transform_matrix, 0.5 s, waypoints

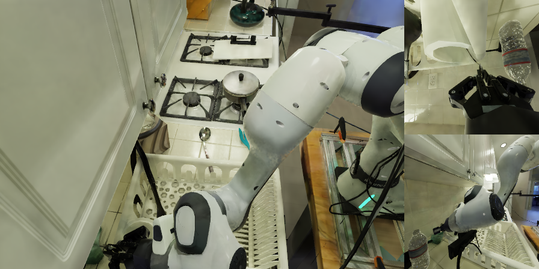R 698 353 152, 86 -14 -50, 19 98 6, 11. Camera 447 557 852, 9 -65 -75, -99 -14 0
matrix: -0.482 0.192 0.855 0.698 0.145 0.980 -0.138 0.353 -0.864 0.057 -0.500 0.152; gripper: 0.011

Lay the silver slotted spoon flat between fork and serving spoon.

matrix: -0.498 0.231 0.836 0.683 0.172 0.971 -0.166 0.343 -0.850 0.061 -0.523 0.295; gripper: 0.000
